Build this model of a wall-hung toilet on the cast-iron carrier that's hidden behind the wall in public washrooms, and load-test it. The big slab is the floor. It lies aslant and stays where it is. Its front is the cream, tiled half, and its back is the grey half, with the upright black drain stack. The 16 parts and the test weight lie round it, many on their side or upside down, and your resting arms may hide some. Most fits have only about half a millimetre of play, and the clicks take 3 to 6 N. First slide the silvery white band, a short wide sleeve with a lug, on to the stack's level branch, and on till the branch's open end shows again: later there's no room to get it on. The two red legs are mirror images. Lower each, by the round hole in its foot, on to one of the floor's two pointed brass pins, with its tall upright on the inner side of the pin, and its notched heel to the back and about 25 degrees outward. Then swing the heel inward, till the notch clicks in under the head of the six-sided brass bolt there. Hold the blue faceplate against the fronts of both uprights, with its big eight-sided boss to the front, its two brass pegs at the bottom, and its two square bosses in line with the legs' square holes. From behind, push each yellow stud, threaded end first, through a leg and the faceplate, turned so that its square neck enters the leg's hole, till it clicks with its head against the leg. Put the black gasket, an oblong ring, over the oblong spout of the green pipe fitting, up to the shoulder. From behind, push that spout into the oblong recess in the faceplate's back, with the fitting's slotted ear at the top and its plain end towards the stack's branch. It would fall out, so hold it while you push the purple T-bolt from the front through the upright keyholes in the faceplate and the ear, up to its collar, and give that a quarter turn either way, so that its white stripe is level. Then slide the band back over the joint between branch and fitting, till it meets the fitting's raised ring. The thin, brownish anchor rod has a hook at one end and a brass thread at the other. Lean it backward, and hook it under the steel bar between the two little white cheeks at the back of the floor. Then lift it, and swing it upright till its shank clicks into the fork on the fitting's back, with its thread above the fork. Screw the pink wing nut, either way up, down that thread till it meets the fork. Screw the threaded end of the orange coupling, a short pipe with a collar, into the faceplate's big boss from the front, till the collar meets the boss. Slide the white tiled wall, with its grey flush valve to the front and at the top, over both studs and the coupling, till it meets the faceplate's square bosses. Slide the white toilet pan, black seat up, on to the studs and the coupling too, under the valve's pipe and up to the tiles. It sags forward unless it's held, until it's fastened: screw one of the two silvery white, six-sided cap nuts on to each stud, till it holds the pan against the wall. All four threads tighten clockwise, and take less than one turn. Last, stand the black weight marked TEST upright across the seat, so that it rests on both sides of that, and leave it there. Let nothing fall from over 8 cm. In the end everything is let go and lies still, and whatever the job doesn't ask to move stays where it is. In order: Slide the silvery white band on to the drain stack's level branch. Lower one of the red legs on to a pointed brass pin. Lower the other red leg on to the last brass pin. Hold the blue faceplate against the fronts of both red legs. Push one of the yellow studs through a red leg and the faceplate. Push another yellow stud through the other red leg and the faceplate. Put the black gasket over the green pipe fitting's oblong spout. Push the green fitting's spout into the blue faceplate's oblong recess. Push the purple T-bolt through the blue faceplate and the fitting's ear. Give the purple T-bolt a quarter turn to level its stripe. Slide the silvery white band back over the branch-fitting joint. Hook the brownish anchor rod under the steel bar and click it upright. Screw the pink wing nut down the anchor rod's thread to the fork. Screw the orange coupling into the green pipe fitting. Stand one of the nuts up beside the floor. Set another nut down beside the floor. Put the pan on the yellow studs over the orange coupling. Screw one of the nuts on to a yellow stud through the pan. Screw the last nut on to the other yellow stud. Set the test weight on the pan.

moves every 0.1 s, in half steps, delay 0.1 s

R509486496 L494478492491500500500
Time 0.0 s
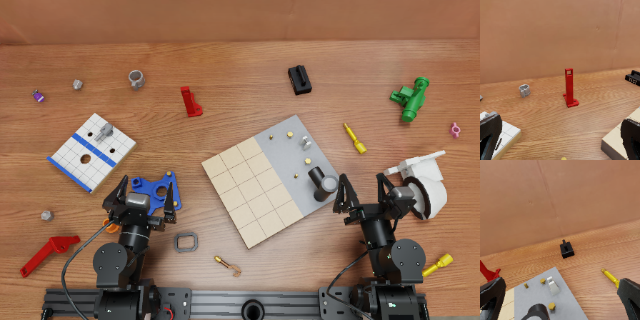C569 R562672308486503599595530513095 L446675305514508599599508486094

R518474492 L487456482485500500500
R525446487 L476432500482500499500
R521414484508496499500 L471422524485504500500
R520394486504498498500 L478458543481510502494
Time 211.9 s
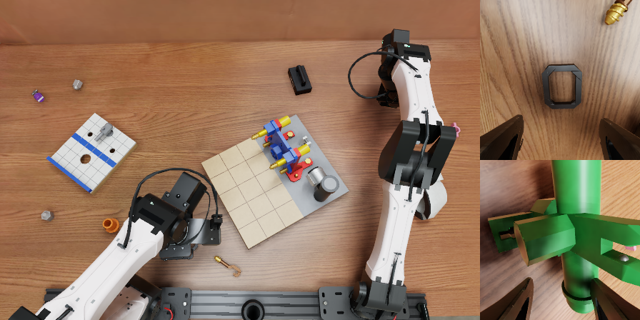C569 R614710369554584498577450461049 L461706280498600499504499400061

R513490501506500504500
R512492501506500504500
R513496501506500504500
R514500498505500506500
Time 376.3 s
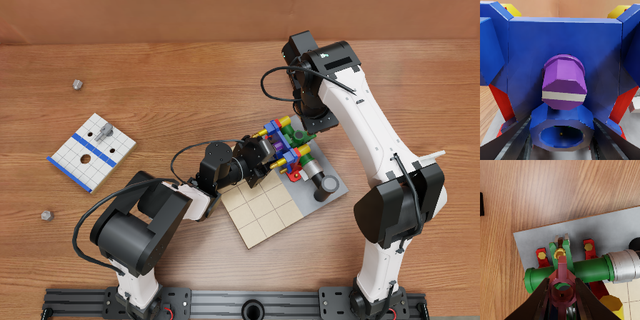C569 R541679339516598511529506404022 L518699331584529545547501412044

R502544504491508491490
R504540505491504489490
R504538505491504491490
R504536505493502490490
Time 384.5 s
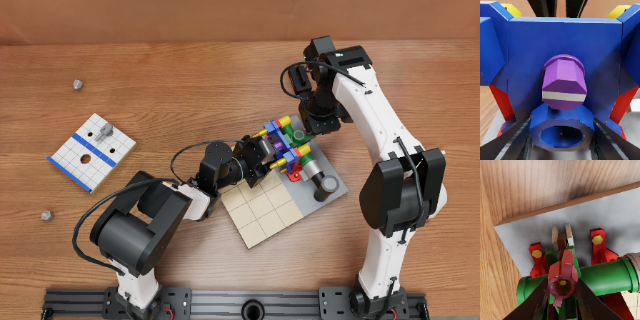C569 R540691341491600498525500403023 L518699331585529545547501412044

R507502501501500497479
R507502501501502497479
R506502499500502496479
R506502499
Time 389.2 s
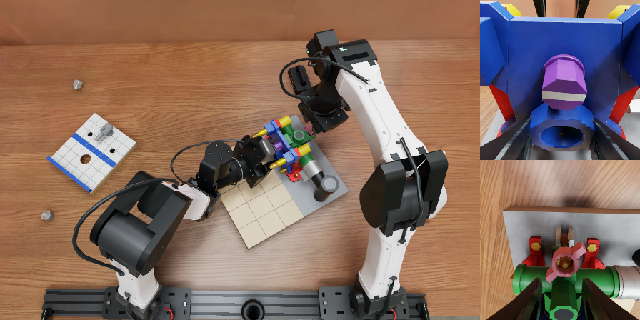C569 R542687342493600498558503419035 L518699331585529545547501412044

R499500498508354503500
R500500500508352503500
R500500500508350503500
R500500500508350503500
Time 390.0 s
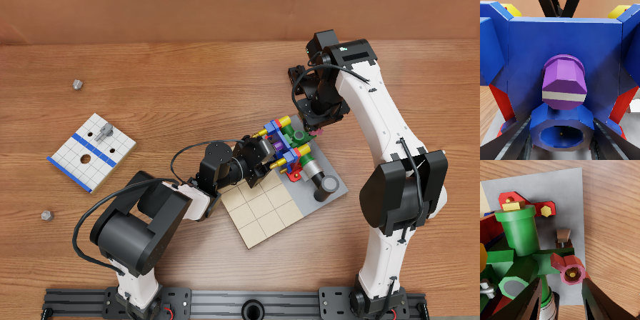C569 R541687343494600496588507547035 L518699331585529545547501412044

R497500499509348505500
R497500499509348505500
R497500497507350506500
R497500497504392505500
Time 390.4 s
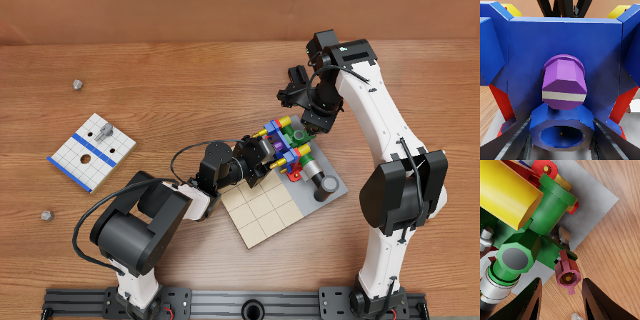C569 R540687343497600496534505594035 L518699331585529545547501412044

R497500497502434504500
R496500500502468504500
R496500500502484504500
R496502500500492504500
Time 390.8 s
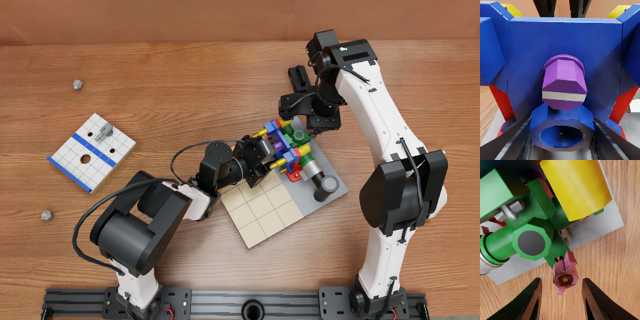C569 R540687343497600496499504600035 L518699331585529545547501412044

R495502498
R497500497
R495502498
R496502500
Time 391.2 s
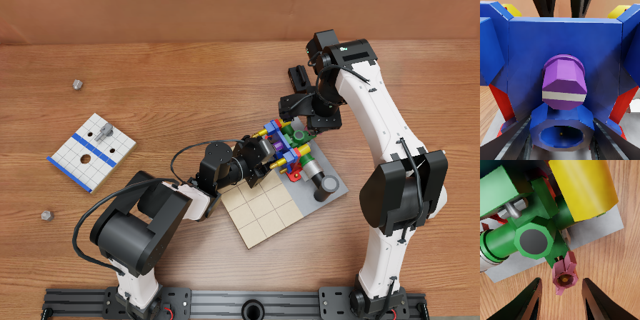C569 R540687343497600496495504600035 L518699331585529545547501412044

R497500497
hold
hold
hold
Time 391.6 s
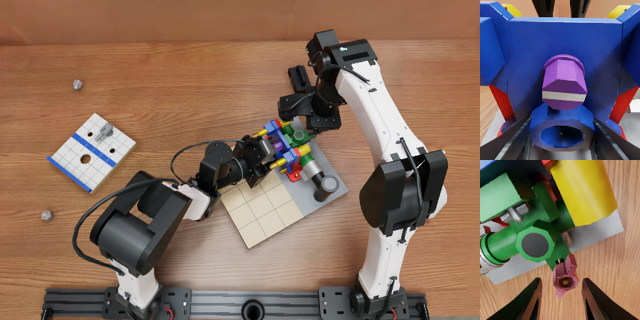C569 R539687343496600496495504600035 L518699331585529545547501412044

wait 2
R504504500498510501500
R507504501496518502500
R507506501495526502500
R508508503495530502500
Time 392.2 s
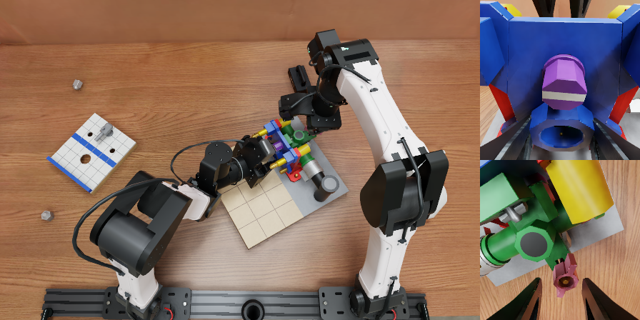C569 R539687343495600496499504600035 L518699331585529545547501412044

R506510504494532505500
R506510504494532505500
R506508504494532505500
R504508505494532505500
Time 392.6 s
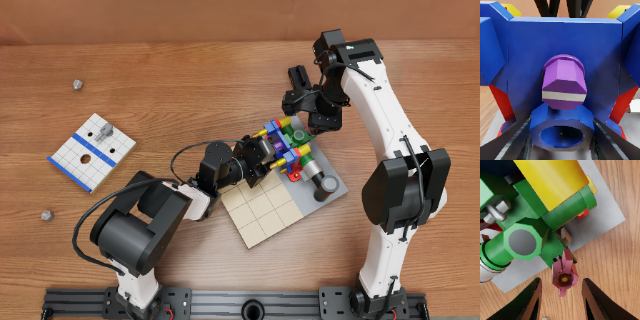C569 R541688343492599494513507599035 L518699331585529545547501412044

R499510503495522502500
R495512502496514502500
R494514501498508501500
R495516498
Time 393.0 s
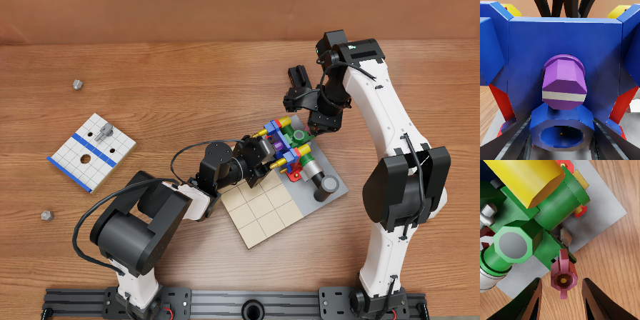C569 R541689344490599493522510597035 L518699331585529545547501412044

R494520496
R495522494
R495516494
R495512494
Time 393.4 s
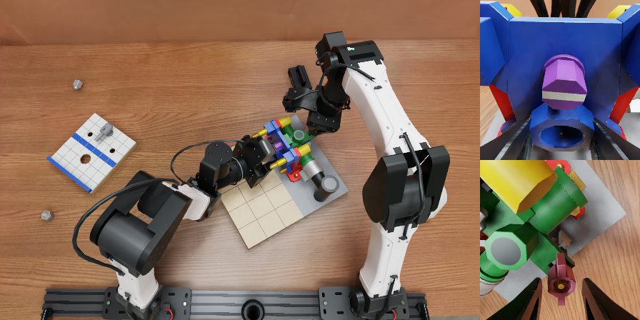C569 R541691344490599493524509597035 L518699331585529545547501412044

R495510494
R495510494
R495510494
R496508495
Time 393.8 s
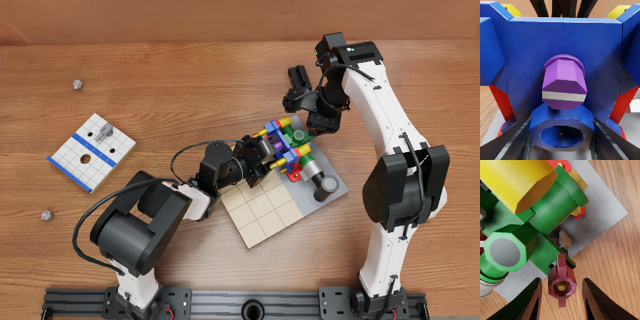C569 R541691344490599493524510597035 L518699331585529545547501412044

R498504496
hold
hold
hold
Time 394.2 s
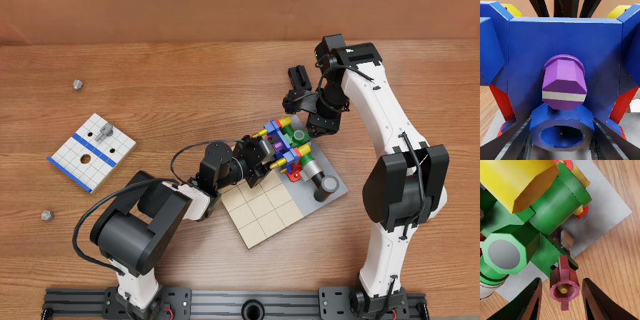C569 R541692343490599492525511596035 L518699331585529545547501412044

hold
R501500502500500500495
R503502503500500500495
R503502503500500500490
R503502503500500500493
hold
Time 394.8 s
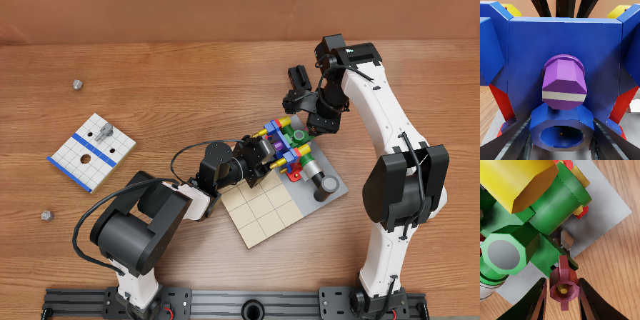C569 R541692343490599492525511596026 L518699331585529545547501412044

hold
hold
hold
R501500502500500500493
R501498502500500500493
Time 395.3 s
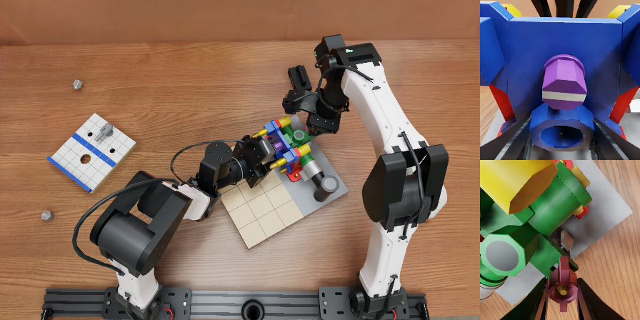C569 R541692343490599491525511596024 L518699331585529545547501412044

hold
hold
hold
R499498503500500500479
hold
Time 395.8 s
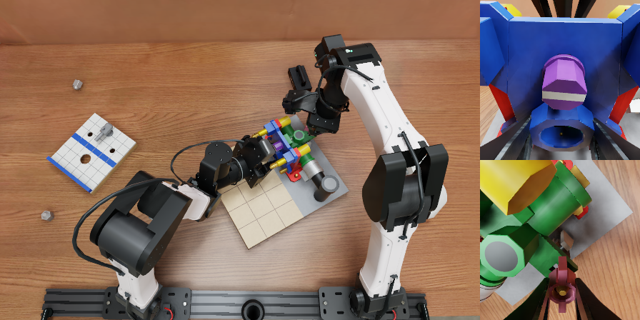C569 R541692343490599491525511596022 L518699331585529545547501412044

R499498503
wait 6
R492498497502498499490
R485498491503498497490 L500498500
R485496487
R480496485502496495490
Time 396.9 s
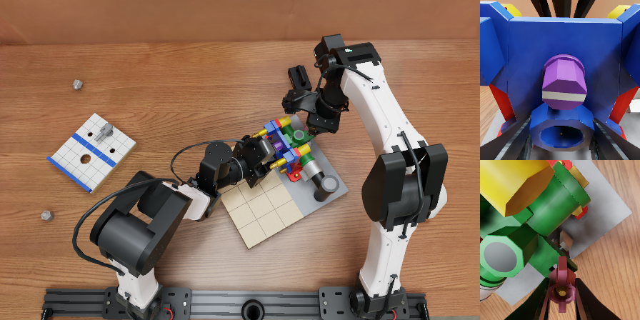C569 R541692344490599492525511596021 L518699331584529545547501412044

R477496482 L504496498
R472496477 L505496496
R472496477 L506496495502502499490
R470496476 L506496495
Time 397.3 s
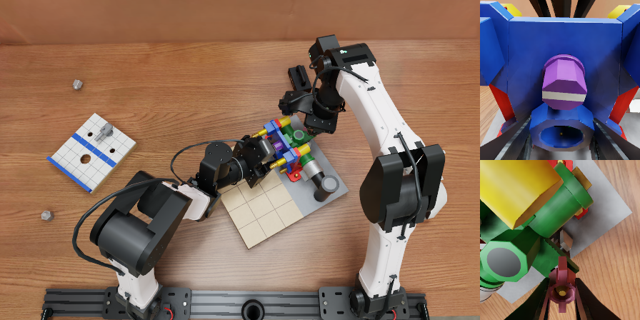C569 R540692343494600493524509597021 L518699331584529545547501412044

R467496475498496505490 L506494495
R467496475499496507490 L506494495
R469496475497496508490 L507494497
R471498476497498508490 L507494497
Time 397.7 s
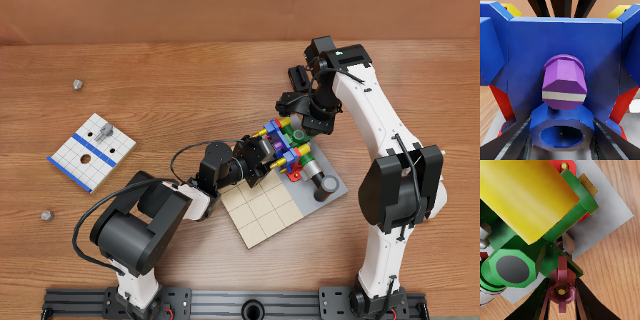C569 R539692343495600493524508597021 L518699331584529545547501412044

R472498477497498508490 L507494497
R472496477497498508490 L507494497
R472496477498498510490 L507494497
R472496477498498510490 L507494497
R473498479495498509490 L507494497
R474496481495496509490 L505494498
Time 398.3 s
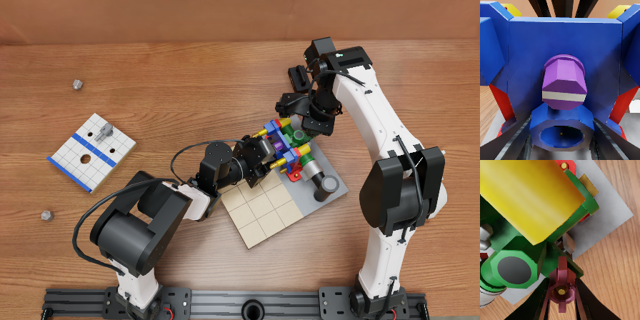C569 R539692342496600494524506597021 L518699331584529545547501412044

R474498486496496511490 L505494498
R474498486496496511490 L507494497
R473498484496496511490 L505494498
R473498484496496511490 L505494498
R473496484496496511490 L505494498
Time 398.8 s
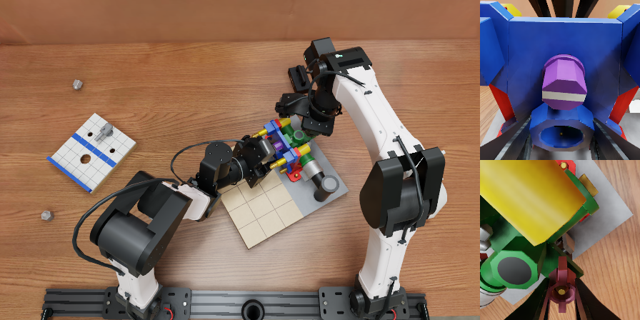C569 R539692342496600495524506597021 L518699331584529545547501412044

R474496486496496511490 L505494498
R474498486496496511490 L505494498
R474498486496496511490 L505494498
R473498484496496511490 L505494498
R473496484495496509490 L505494498
R473496484493496510490 L505494498
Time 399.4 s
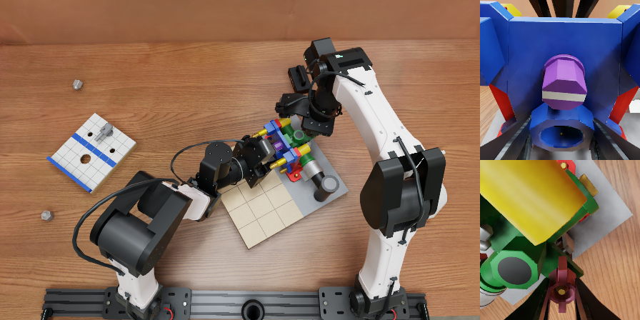C569 R539692342496600495524506597021 L518699331584529545547501412044

R474498486494496511490 L505494498
R474496486494498511490 L505494498
R474496486494498511490 L505494498
R480498489495498509490 L504496498
R485498491497498508490 L500496500
R489500494498500505490 L498498501500500500490
R490500493498500505490
R494500496
R499500498499500503490
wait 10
R497500499499500503507
R497502499
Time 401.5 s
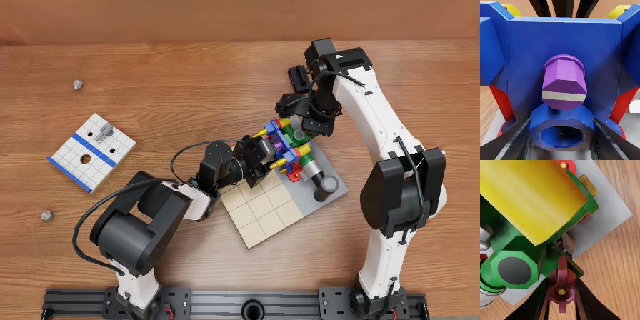C569 R539692342496600495525506597021 L518699331584529545547501412044

R497502499498544501500
R497502499495588498500
R497502499490622498500
R497502499490640498500
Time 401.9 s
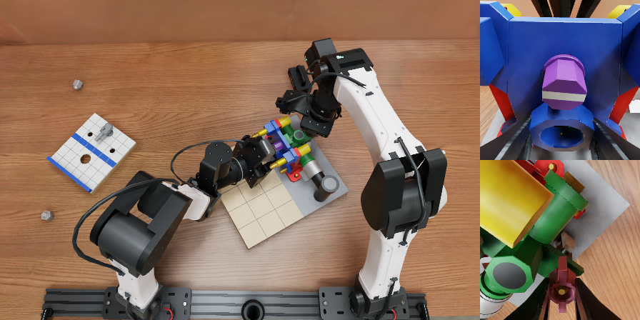C569 R540692342495600495545506589022 L518699331584529545547501412044

R497502499489650496500
R497502499489654496500
R498502501489658496500
R498500501489658494500
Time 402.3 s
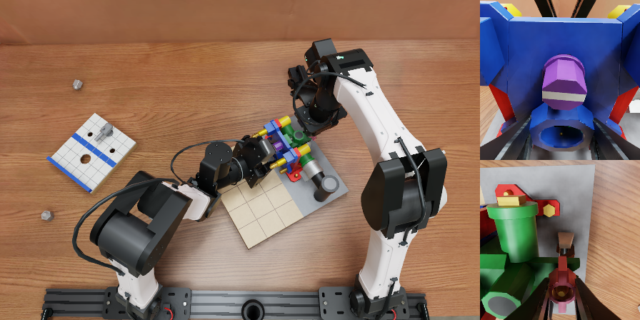C569 R540693342493600495592508539022 L518699331584529545547501412044

R498502501491614495500
R498504501495570498500
R499504503494578496500
R498504501493606494500
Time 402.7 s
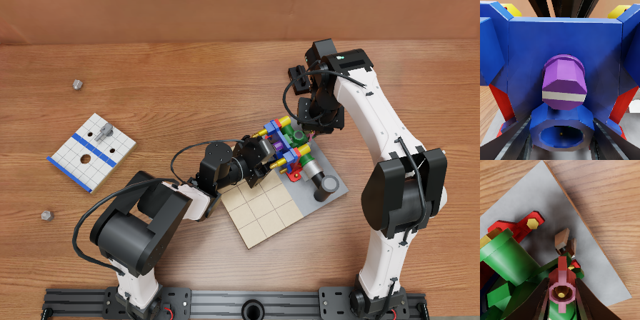C569 R541693342492600496599508485022 L518699331584529545547500412044

R499504503490632493500
R500502500490646492500
R500502500490652492500
R501502502488654492500
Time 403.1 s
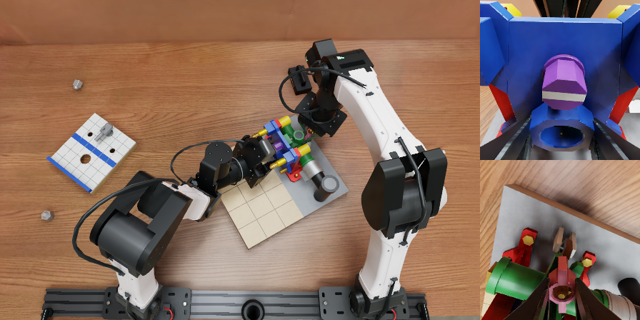C569 R541693341491600497579505439022 L518699331584529545547500412044

R501502502492612493500
R501500502495570494500
R501500502498536495500
R501500502500518496500
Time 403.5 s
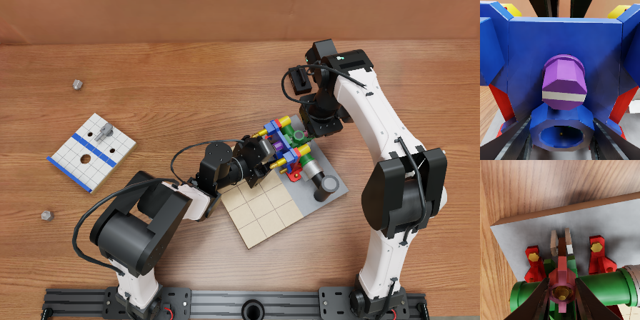C569 R541693340491600498530500405022 L518699331585529545547500412044

R501500502500510496500
R501500502500506496500
R501500502500504496500
hold
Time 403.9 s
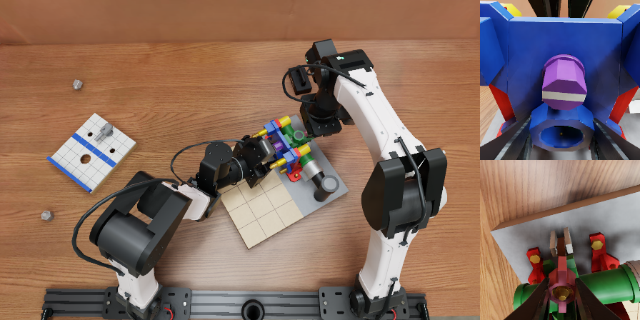C569 R541693340491600498524500403022 L518699331584529545547500412044

hold
hold
hold
hold
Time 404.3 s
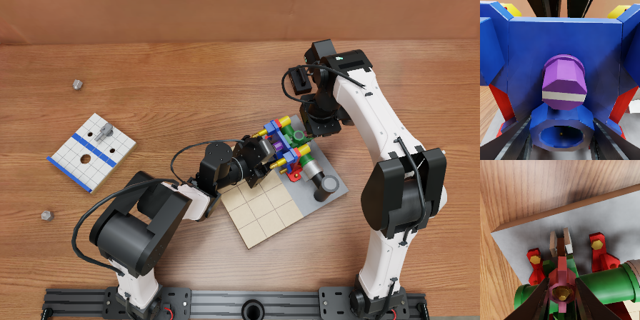C569 R541693340492600498523500403022 L518699331584529545547500412044

hold
hold
hold
hold
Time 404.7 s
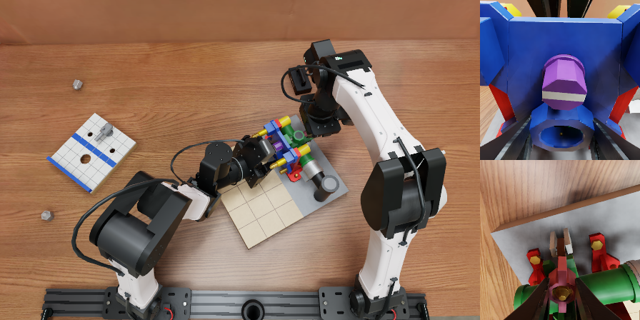C569 R541693340493600498523500403022 L518699331584529545547500412044

hold
hold
R501500502500500500517
R501500502500500500517
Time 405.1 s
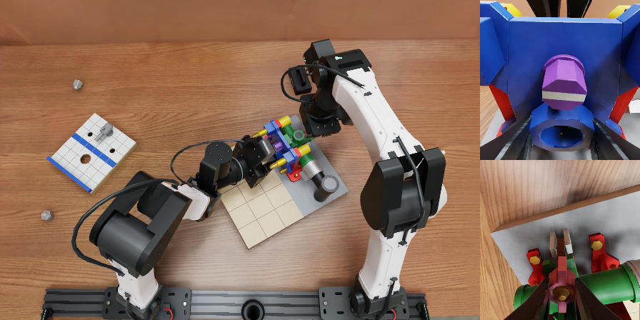C569 R541693340492600497523499403025 L518699331584529545547500412044

R508500507503500497510
R532502516507504490500
R534502517507504490500
R534502513504504489500
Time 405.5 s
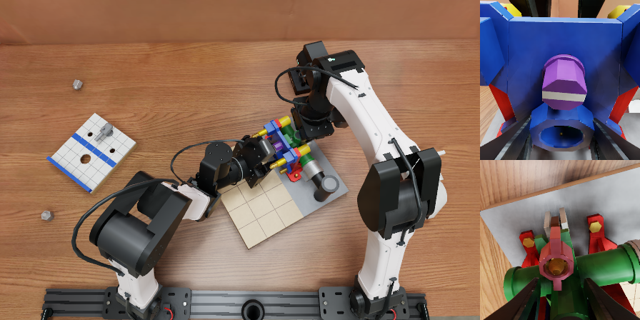C569 R536693338488599495526498403038 L518699331584529545547500412044

R529494511505504491500
R519486509504502494500
R509478505
R504474505
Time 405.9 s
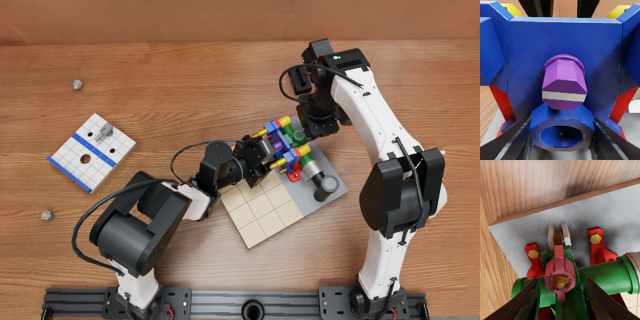C569 R540692340491600497524499403038 L518699331584529545547500412044

R504484500
R504492500
R504498498
R504498498
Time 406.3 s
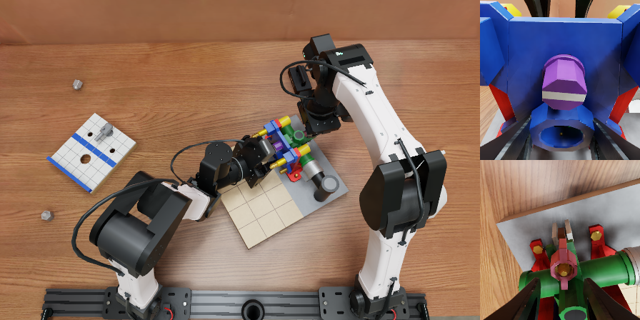C569 R540689340491600498524500403038 L518699331584529545547500412044

R504498500
hold
hold
hold
